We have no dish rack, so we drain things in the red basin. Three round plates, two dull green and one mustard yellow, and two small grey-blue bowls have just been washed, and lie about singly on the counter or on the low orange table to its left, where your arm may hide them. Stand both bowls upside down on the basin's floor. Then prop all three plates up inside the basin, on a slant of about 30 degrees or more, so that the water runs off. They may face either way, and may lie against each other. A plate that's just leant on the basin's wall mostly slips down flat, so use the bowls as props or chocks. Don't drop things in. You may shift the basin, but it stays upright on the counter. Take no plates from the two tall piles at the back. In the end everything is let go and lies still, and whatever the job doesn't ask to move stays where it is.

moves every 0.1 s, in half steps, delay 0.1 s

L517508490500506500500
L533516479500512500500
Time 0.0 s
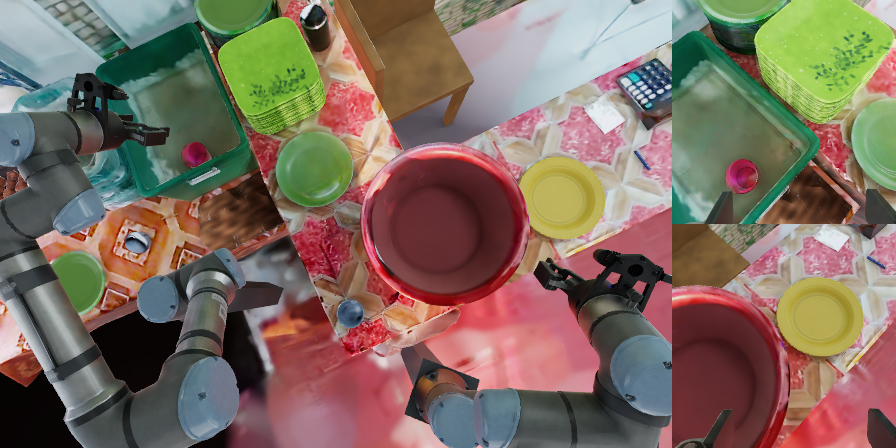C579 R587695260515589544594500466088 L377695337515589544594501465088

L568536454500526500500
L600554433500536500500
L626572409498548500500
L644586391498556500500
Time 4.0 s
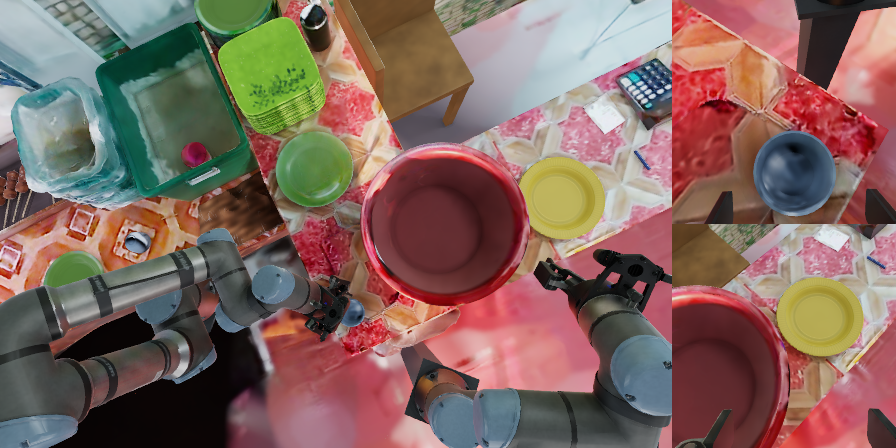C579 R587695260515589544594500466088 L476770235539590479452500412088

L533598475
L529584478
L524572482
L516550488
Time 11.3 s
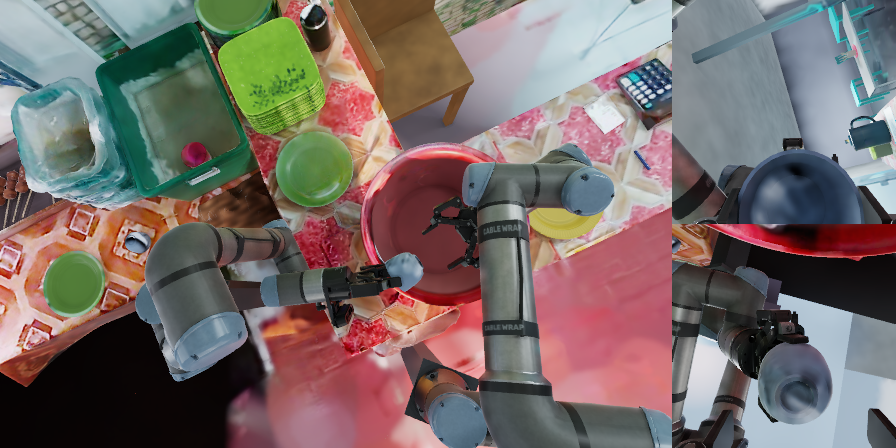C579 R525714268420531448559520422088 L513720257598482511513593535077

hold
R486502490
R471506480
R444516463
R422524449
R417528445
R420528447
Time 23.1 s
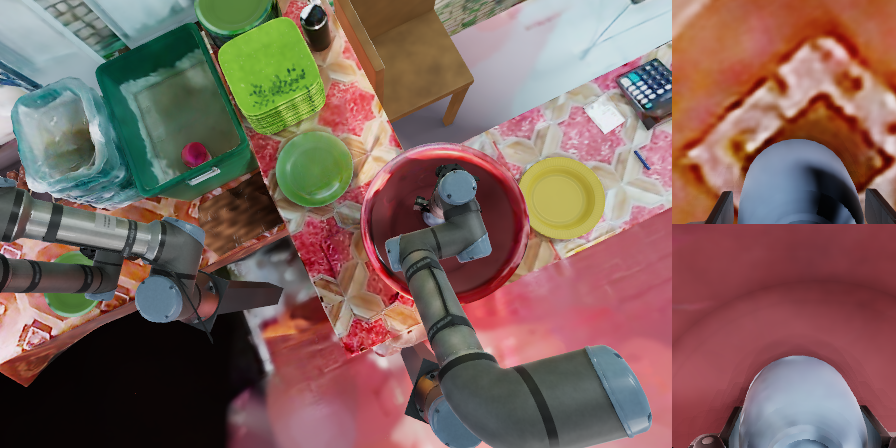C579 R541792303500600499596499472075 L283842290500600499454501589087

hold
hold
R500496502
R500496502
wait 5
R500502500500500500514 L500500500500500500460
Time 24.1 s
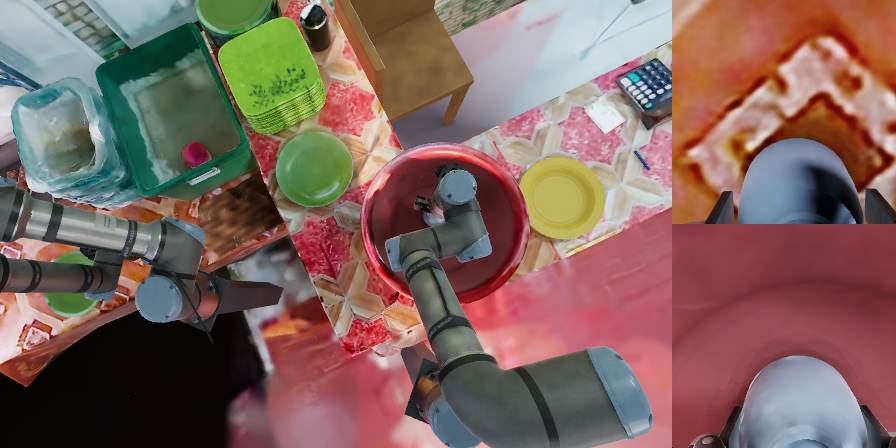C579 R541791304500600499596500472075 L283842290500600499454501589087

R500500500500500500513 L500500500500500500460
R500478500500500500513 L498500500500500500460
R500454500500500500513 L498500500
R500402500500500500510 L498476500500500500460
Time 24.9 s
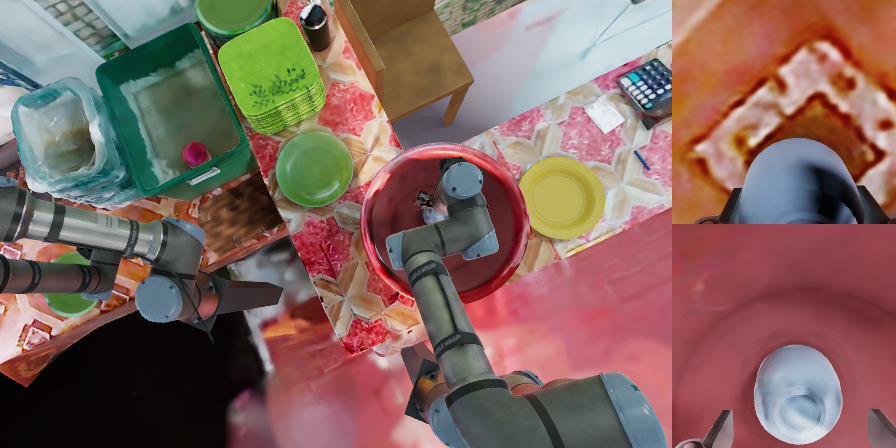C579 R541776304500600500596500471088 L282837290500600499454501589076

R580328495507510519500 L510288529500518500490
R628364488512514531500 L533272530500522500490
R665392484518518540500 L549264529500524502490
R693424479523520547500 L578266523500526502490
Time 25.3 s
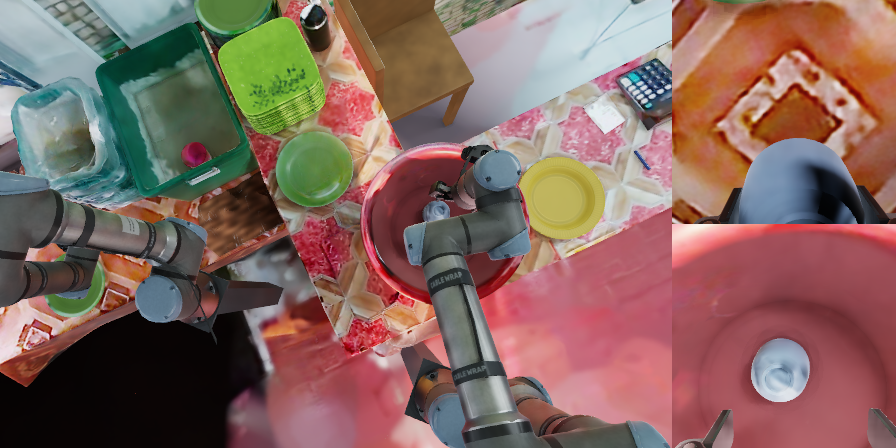C579 R550755304493600502594507468088 L283814293501600499460501592076

R711446476525522551500 L599270516500526502490
R716478473528524553500 L626284508500526500490
R720502473528524555500 L646294501500526500490
R720526471530524554500 L668316500500526500490
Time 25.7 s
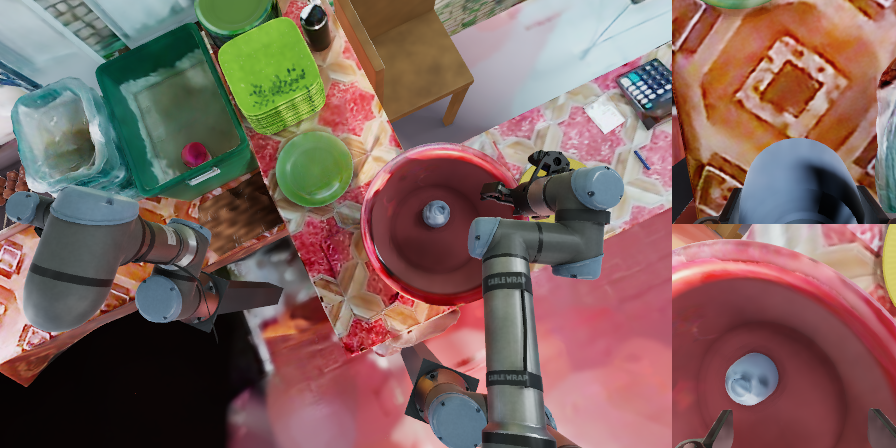C579 R574748301473595513587530461088 L294786295500600499470501595076

R720542469532524554500 L686332504500526500490
R722554468532524552500 L703354507500528500490
R723560466531524550500 L716372512500528500490
R724570468531524546500 L724390514502528500490
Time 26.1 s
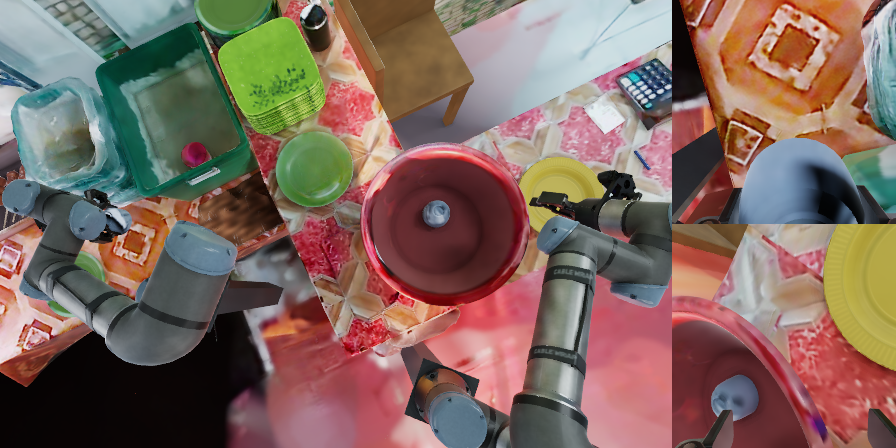C579 R600752298454585527574553459088 L315765296500600499480501598076

R724578468529522544500 L730402514502530502490
R722590468526522543500 L736416511502530502490
R720598469526520541500 L739424506500532502490
R707602464523520537500 L742434500500532500490
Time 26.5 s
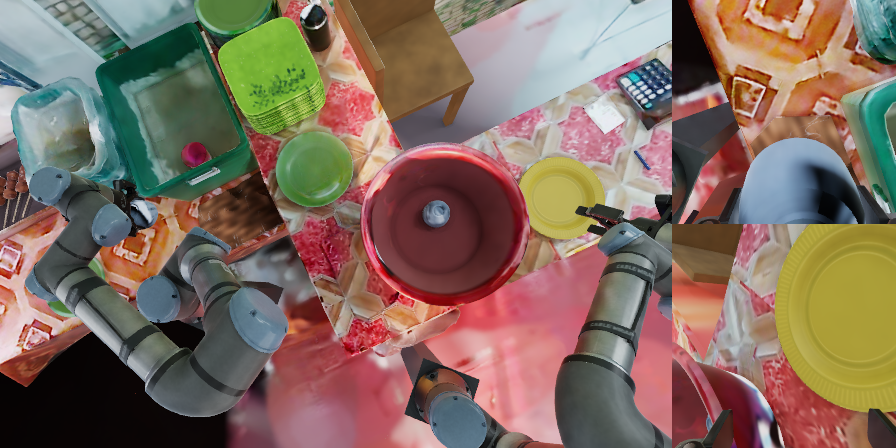C579 R627761294443571542558571460088 L342753299500600500493500600076

R694604460523520533500 L744440494500532500490
R660590461520518525500 L742442484500532500490
R628576464515516520500 L743444475500532500490
R585554474510510513500 L742446466500534500490
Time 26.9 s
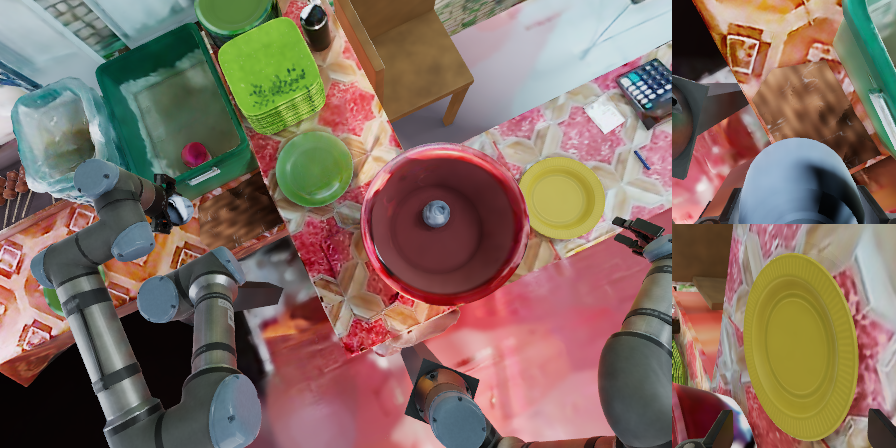C579 R650772290438558552545582463088 L372746299500600500506500600076

R550534483505506509500 L743448459500536500490
R527520490503504506500 L743450459500536500490
R511512494 L745454459500536500490
R506506497 L747464465500536500490
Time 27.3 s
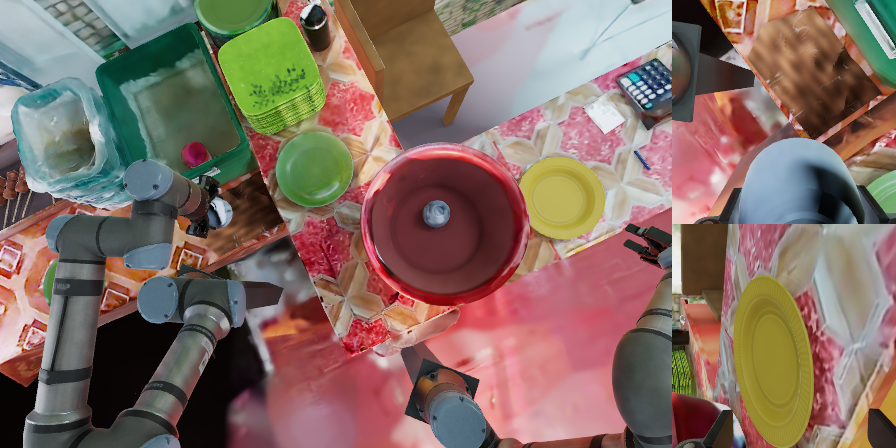C579 R658777288437553556540585464088 L400739295500600499520501598076

R502504500 L750474468502536500490
L751490474502534500490
L752504480502534500490
L752514482500534500490
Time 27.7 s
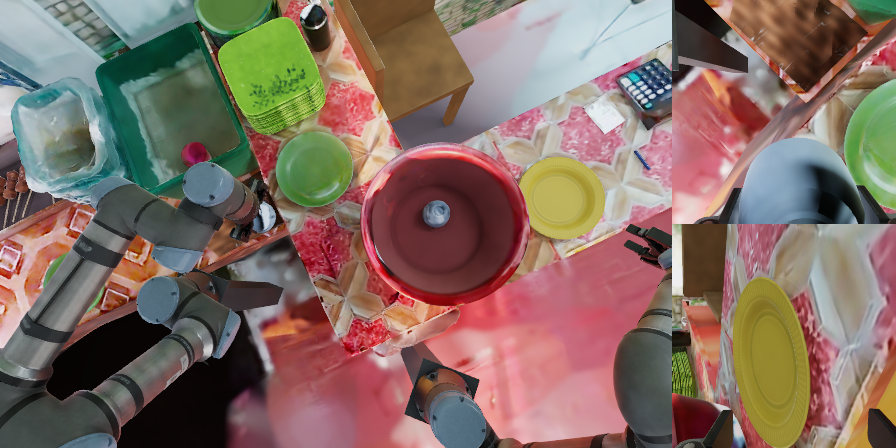C579 R659778287437553557539585464088 L430736292500600500535501594076

L752522482500534500490
L751524478500534500490
L753526474500534500490
L752524468500534500490
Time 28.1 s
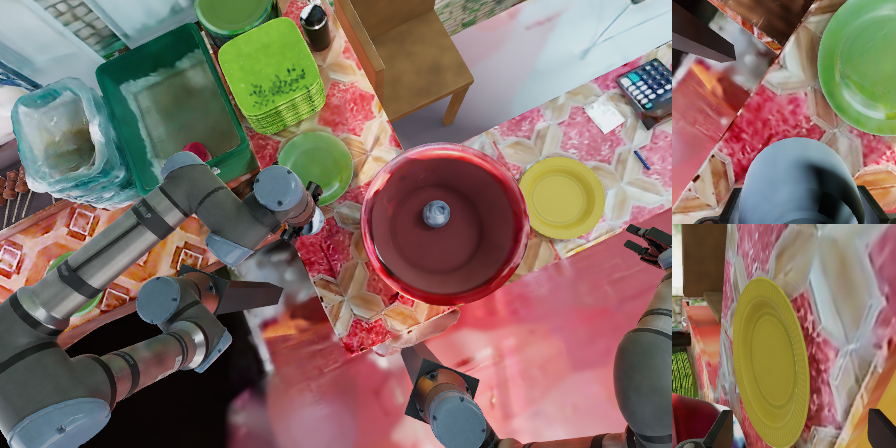C579 R659778287437553557539585464088 L460738291499600500548501588076

L750522466500534498490
L749520464500536498490
L749518464500536498490
L748516467500538500490
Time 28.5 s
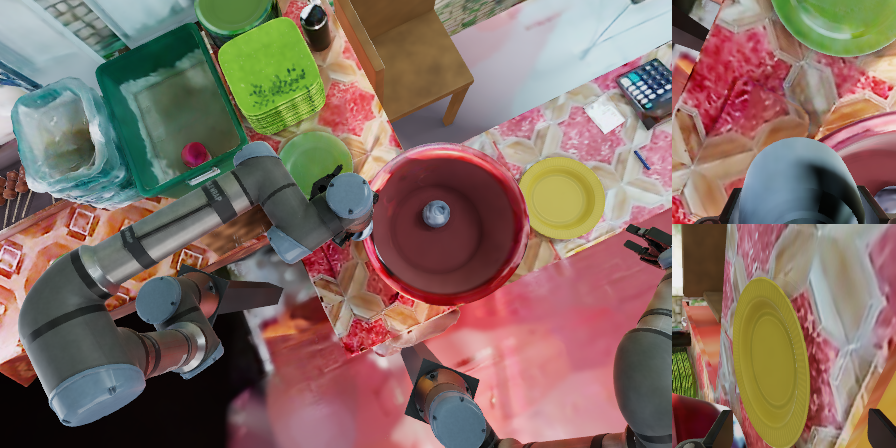C579 R659778287437553557539585464088 L490740287500600500560501580076

L746514469500540500490
L736512472500542500490
L725510476500542500490
L685510480500536500490
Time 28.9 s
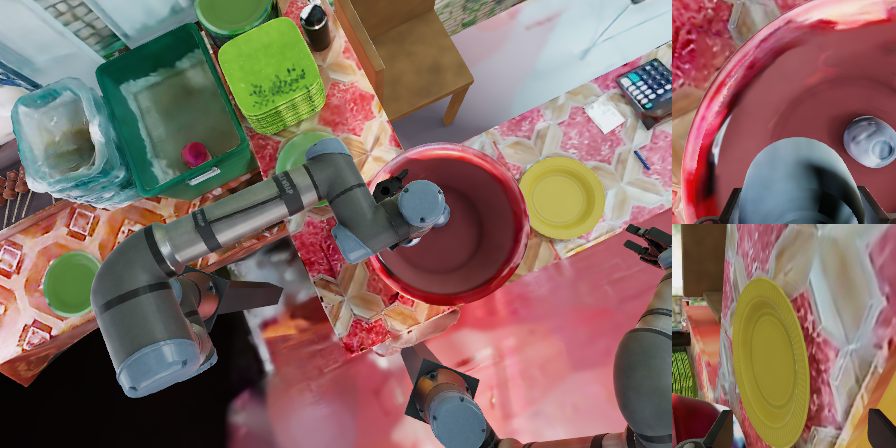C579 R659778287437553557539585464088 L519742284500600500572501569076

L649510481500530500490
L599508486500520500490
L561506489500512500490
L533502493500506500490
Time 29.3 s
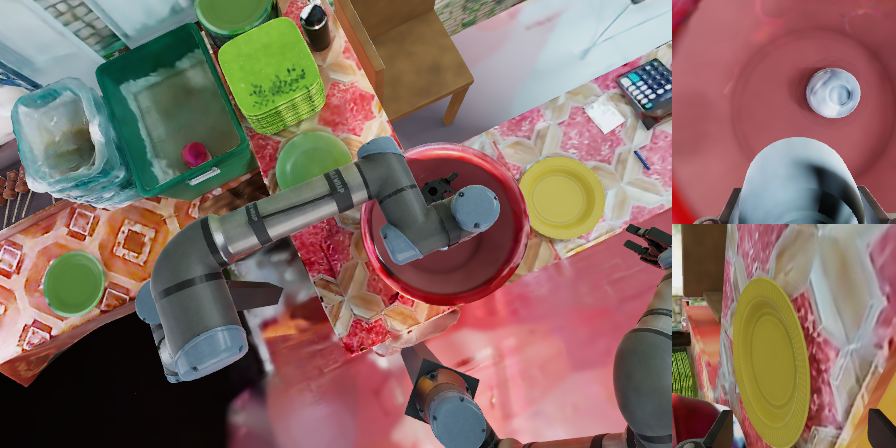C579 R659778287437553557539585464088 L538743282500600500580501559076

L516500498
L508500499
hold
hold
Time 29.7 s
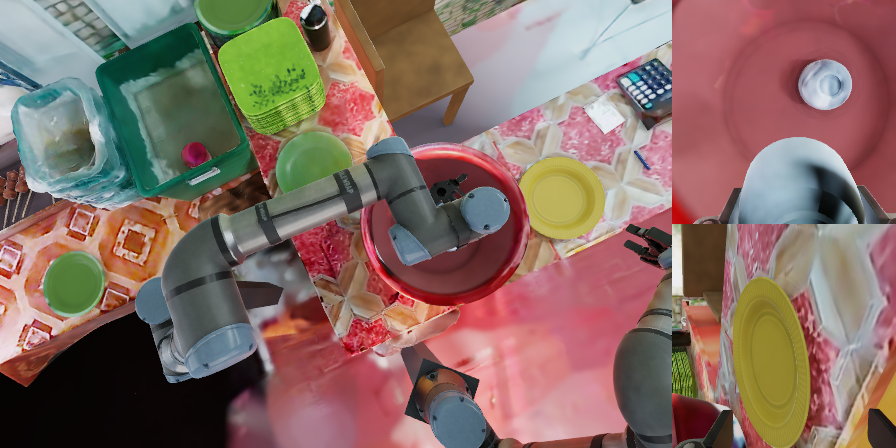C579 R659778287437553557539585464088 L541743281500600500582501558076

hold
hold
hold
R500502500500500500460 L498518500
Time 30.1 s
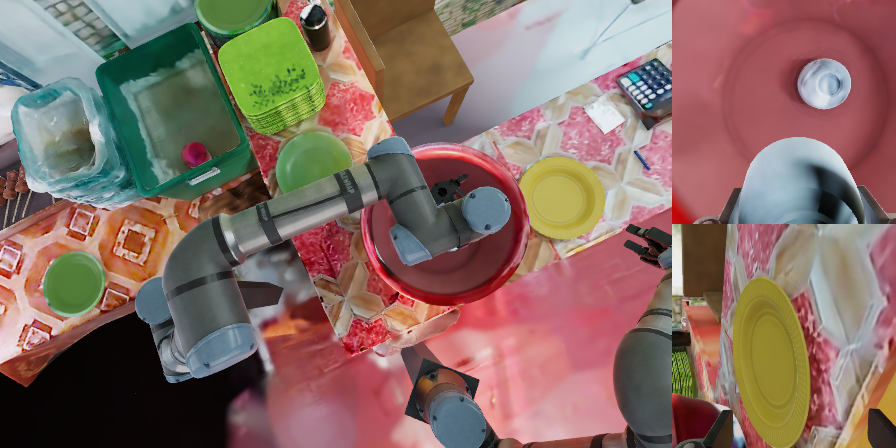C579 R659778287437553557539585464088 L541743281500600500582501558076

R500502500500500500460 L496538501
R500502500500500500460 L494582501
L490618503
R500500500500500500460 L488660504
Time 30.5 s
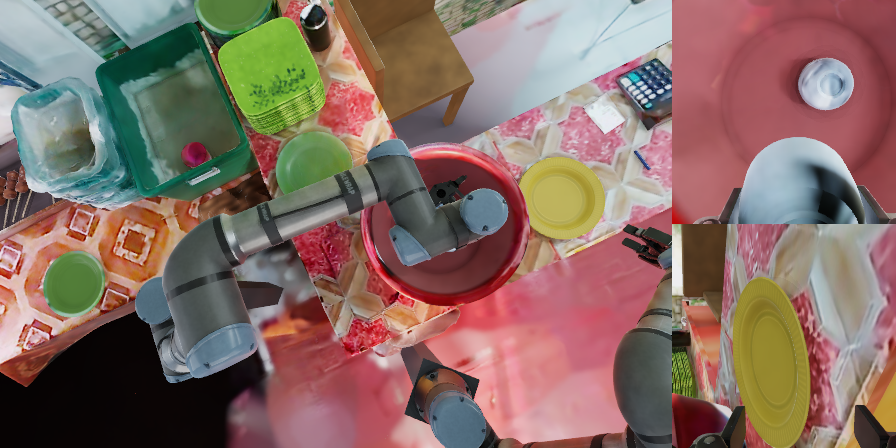C579 R659778287437553557539585464067 L541748281500600500582500558076

R500500500500500500471 L489690506
R500500500500500500482 L489698506
R500500500500500500482 L491698505
R500500500500500500494 L492670503
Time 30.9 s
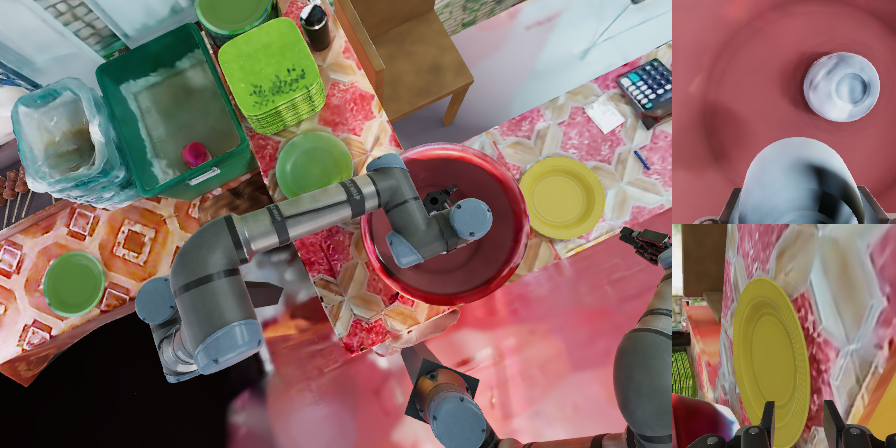C579 R659778287437553557539585464033 L540768282500600500582500558076

L494640503
L496608501
L496582503
L496554503
